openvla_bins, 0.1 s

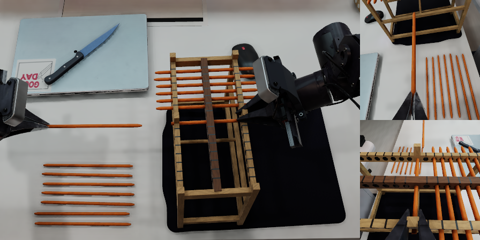R 113 -9 729, -86 30 41, -7 -86 50, 12. L -250 9 746, 78 20 59, 3 94 -35, 5. Camera 830, 1 -49 -87

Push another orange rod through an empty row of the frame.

128 128 128 128 128 128 0 136 128 129 127 129 129 0
